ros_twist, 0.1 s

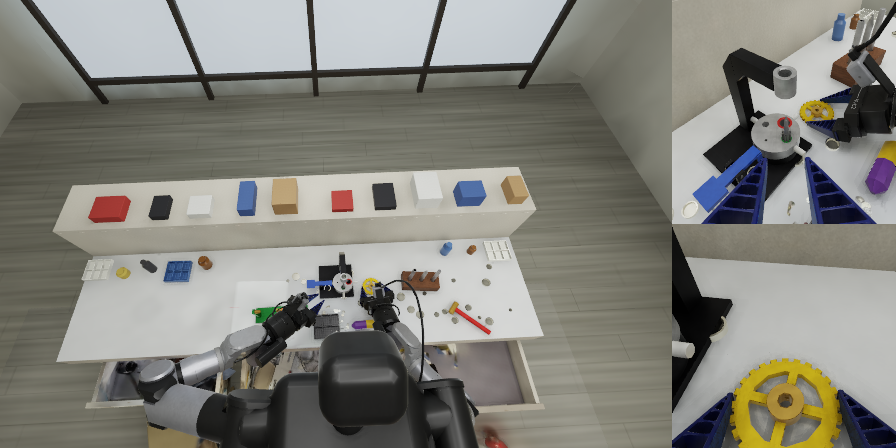R 454 -149 9, 89 18 -43, 20 -98 0, 76. L 361 65 187, 61 -70 -38, -76 -65 0, 30. Camera 31 19 1317, 49 -2 -87, -5 -100 0

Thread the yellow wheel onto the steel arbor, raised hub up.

right_twist: {linear: {x: -0.030, y: 0.015, z: 0.173}, angular: {x: -0.01, y: 0.02, z: 0.08}}
right_gripper: {position: 0.035}
left_twist: {linear: {x: 0.000, y: 0.000, z: 0.000}, angular: {x: 0.00, y: 0.00, z: 0.00}}
left_gripper: {position: 0.030}
